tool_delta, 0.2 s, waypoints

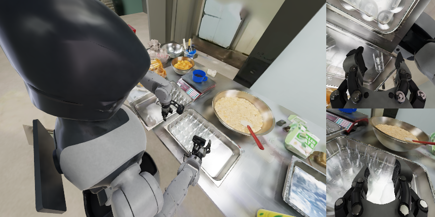R 279 686 246, 59 10 80, 80 -24 -55, 52. L 30 677 421, 11 99 -11, -38 -6 -92, 65. Camera 843, 0 81 59, 100 0 0

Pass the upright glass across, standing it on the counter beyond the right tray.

R472561479492497506484 L443500512504490502501
